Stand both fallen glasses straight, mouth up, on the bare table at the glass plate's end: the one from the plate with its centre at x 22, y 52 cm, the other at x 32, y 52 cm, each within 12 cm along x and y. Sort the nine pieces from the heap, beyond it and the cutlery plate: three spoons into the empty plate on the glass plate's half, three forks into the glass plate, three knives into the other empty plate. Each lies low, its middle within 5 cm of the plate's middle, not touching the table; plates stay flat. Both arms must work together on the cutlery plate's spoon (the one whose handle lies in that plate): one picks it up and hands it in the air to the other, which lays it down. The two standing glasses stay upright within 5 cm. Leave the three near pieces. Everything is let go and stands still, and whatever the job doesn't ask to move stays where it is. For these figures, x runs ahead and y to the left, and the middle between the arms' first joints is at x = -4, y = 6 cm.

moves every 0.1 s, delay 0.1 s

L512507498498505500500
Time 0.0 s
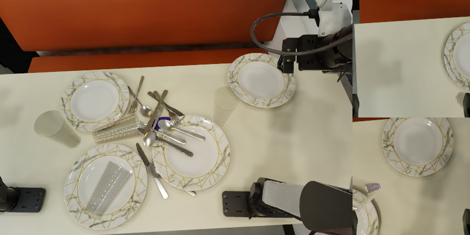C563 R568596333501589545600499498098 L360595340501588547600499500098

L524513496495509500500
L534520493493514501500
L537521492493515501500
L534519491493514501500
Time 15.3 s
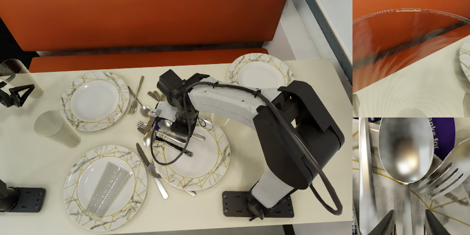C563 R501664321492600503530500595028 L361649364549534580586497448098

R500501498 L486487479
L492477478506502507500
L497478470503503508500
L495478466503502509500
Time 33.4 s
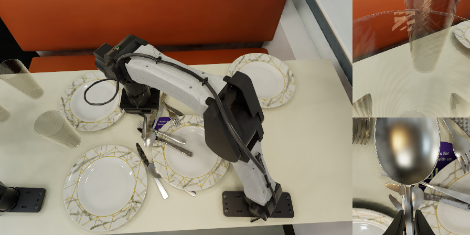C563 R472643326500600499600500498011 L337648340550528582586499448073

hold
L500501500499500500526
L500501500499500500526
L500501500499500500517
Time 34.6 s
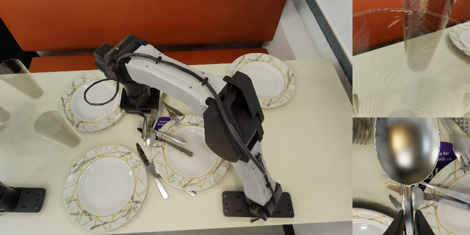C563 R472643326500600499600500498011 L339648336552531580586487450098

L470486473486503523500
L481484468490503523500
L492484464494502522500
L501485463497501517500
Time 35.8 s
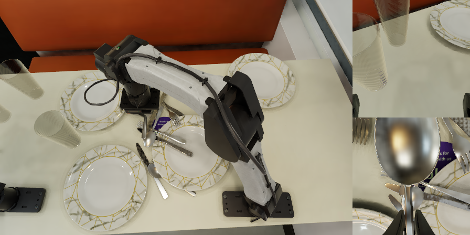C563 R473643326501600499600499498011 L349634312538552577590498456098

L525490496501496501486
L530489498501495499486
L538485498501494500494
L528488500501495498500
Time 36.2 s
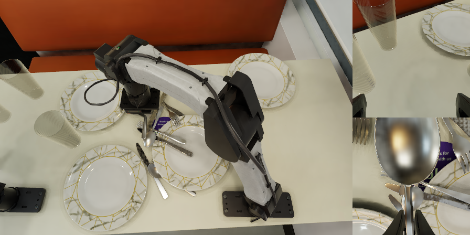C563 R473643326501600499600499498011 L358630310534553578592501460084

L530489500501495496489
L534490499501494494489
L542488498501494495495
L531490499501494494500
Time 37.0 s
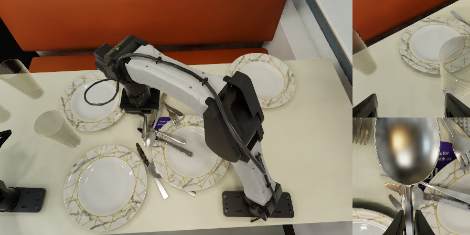C563 R473643326501600499600499498011 L383622308536549579587513453063

L499503500491473487500
L488495509499468489500
L481487516506466492500
L493481518510467492490
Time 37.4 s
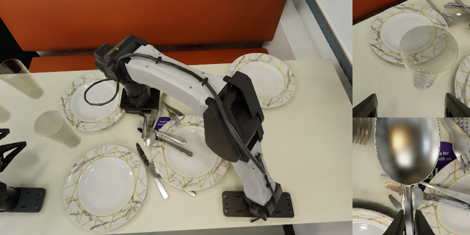C563 R473643326501600499600499498011 L392626303542559569585501447063

L506480517511468493490
L517474517513468492495
L514465520516470485500
L519465516515474480491
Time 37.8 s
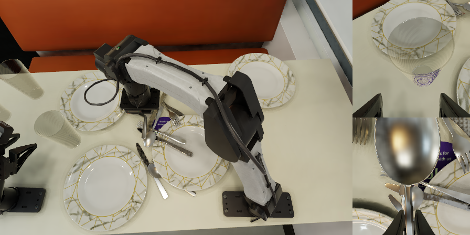C563 R473643326501600499600499498011 L397629302527562573590511458054

L527471509512482481491
L538478502509487486500
L529481502507490488500
L531482501507491488493
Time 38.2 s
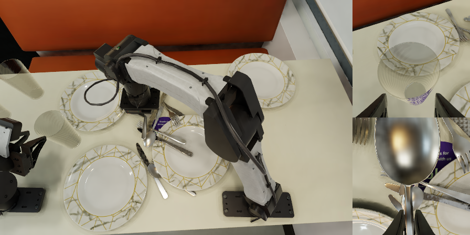C563 R473643326501600499600499498011 L406626304518555582596508473045

L537483500506492488493
L545486498506493489500
L533487499506495490500
L533487499506495490500
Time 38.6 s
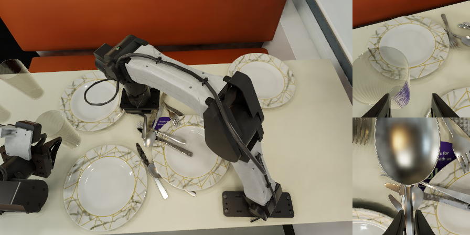C563 R473643326501600499600499498011 L417627303513554583598508480039

L539487499506495490500
L548489497506495491500
L535490498506497492500
L535489499506497491500
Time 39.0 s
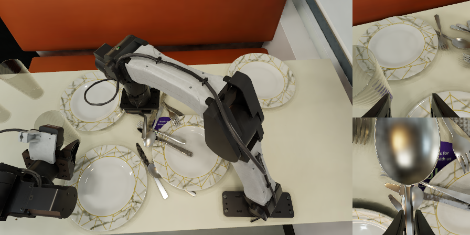C563 R473643326501600499600499498011 L427629301509553585598508484039

L540490500506496491500
L548493500506496492500
L536492501506497492500
L536492502506497492500
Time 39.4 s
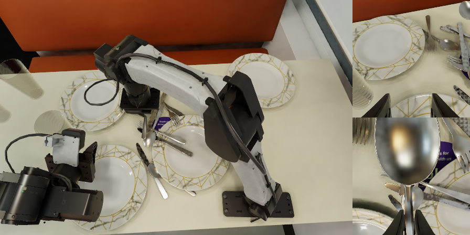C563 R473643326501600499600499498011 L440632300507552585599507488039

L540492503506496492500
L547496504506496494500
L534494504506497494500
L534494506506497494500
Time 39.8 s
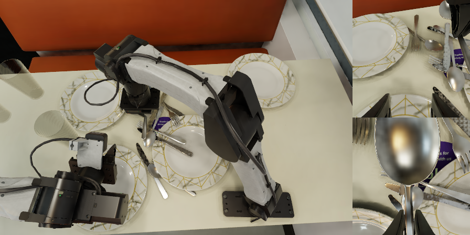C563 R473643326501600499600499498011 L451634299506551586599505490039

L536493508506496494500
L538495508507496495500
L532496508507496496500
L522492507506497495500
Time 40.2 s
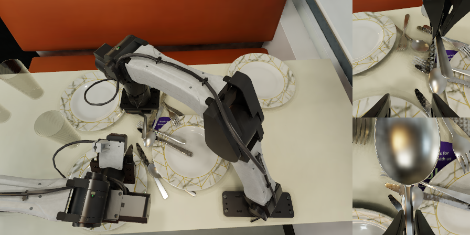C563 R473643326501600499600499498011 L461637300504551586600504493039

L519490507506498494500
L518490507506498495500
L519491507506498496500
L516492507506498497500
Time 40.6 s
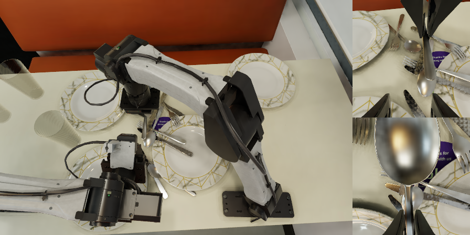C563 R473643326501600499600499498011 L466638300503550586600503495039

L514492507506498496500
L514490507506498496500
L514491507506499496500
L514491507506499496500
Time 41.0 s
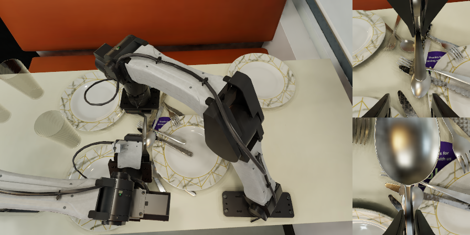C563 R473643326501600499600499498011 L469639301501550587600503497039

L512491506506499496500
L511489506506499496500
L508489505506499497500
L506488505506499497500
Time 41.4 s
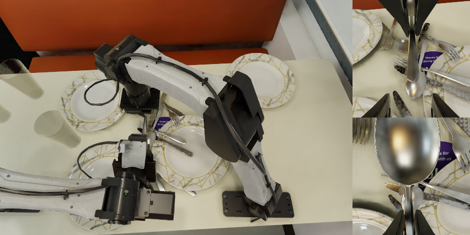C563 R473643326501600499600499498011 L471640301501550587600503497039

L506489505506499496500
L506489505506500496500
L506489505506500496500
L505491505505500497500
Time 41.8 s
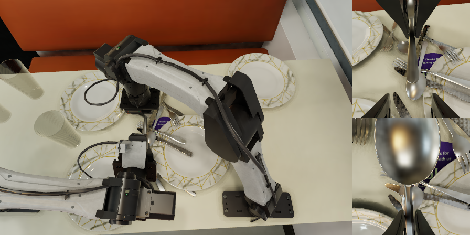C563 R473643326501600499600499498011 L471639301501548588600503497039

L504493503503500498500
L503496502
hold
hold
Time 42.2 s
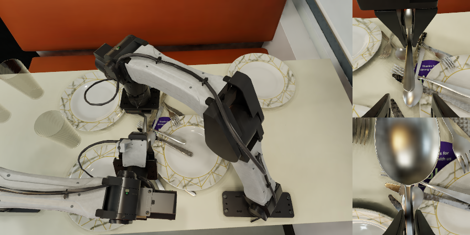C563 R473643326501600499600499498011 L473636302502545589600501497039

hold
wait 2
L499506507
L499511515
L494514520501501504500
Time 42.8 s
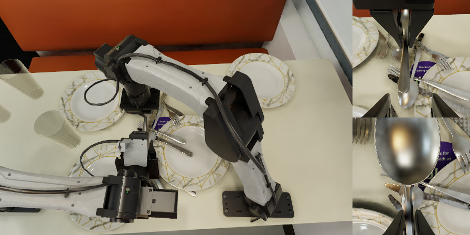C563 R473643326501600499600499498011 L475637304504545589600494498039

L490514519501502507500
L490509514501502508500
L491503508501502507500
L492501506501502505500
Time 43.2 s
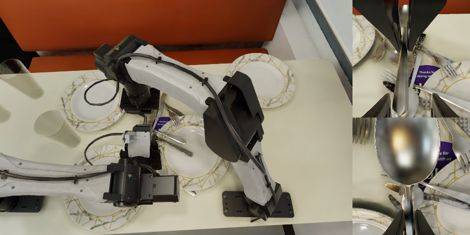C563 R473643326501600499600499498011 L474642310503545589600496499039

L492502505501502504500
L491502507501502504500
L491500507501502504500
L491499507501502504500
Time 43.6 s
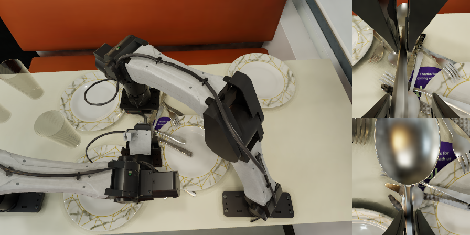C563 R473643326501600499600499498011 L474645313503544590600497498039

L492497506501502504500
L492495504501501503500
L492493501501501503500
L493493500
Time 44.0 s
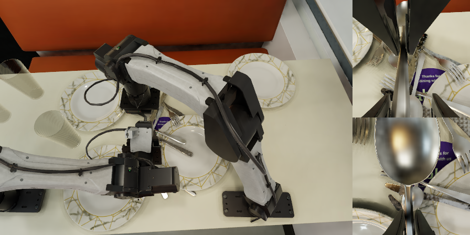C563 R473643326501600499600499498011 L474646314503544590600499498039

L493493499
L493493499500501502462
L493493499500501502462
L495493499500501500488
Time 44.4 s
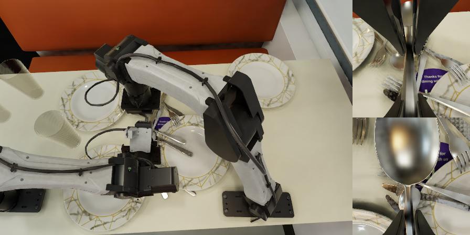C563 R473643326502600499600498498011 L473646314502543590600501497011

L497493499500501500490
L498493499500500499490
L500493500501500498490
L500493500
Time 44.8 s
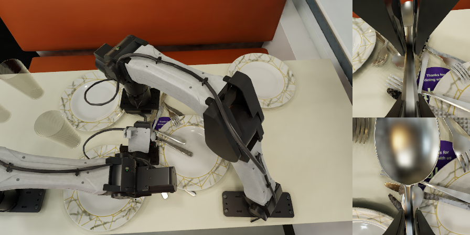C563 R473643325501600499600499498011 L472646314502544590600502496011

L500494500
L501494501
L501494501
L501494501
L501494501
L501494501
L501494501
L501494502
L501495502
L500498500501500499490
L500501500500500500490
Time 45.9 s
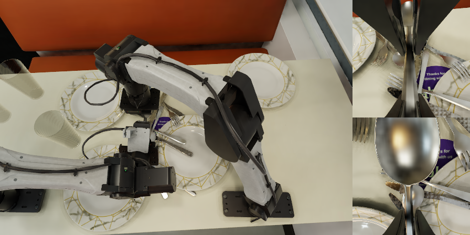C563 R472643325500600498600500497011 L472646314503545589600502496011

hold
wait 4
R500499501501500500526
R501499501501500500526
R500486501501500500518 L499502499
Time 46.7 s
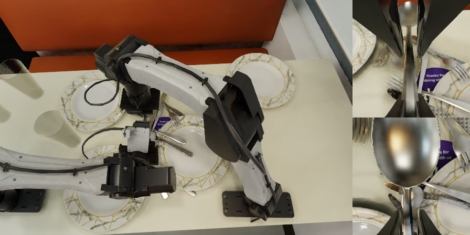C563 R473643326501600499600499498027 L472644314503543590600501496011

R499473498 L500514497496501503490
R506470508498503503500 L501520496494501504490
R514476518497506504500 L501520496494501504490
R517487518496507503500 L501518497495501504490
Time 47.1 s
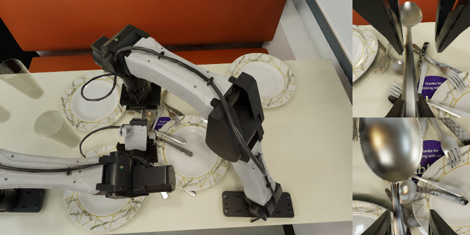C563 R475636326503600500600497498036 L472641315503541591600498497011

R521494522495508504500 L492518504495497504490
R522498520493508505500 L483516511496493503490
R523500519492508505500 L479510516497491500490
R511509516491509505500 L473508522497488498490
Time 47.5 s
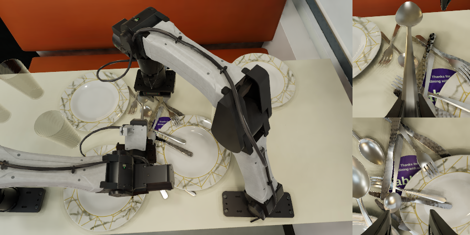C563 R485634335504600497599496490036 L469645316499546589600502500011

R497518511490509506500 L466509524497486499490
R487527509489509506500 L460509525496484499490
R486521504491507505500 L472505517498489498490
R482521507492509506500 L472505515498489497490
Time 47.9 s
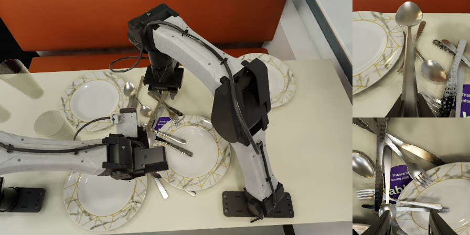C563 R489640339504599489599494484036 L459648324486549586599502515011

R476523509493511508500 L467505516498488498490
R473530511491513508500 L461506519497485498490
R480524506491511506500 L471502515498488497490
R481520505492511506500 L472502514499488496490
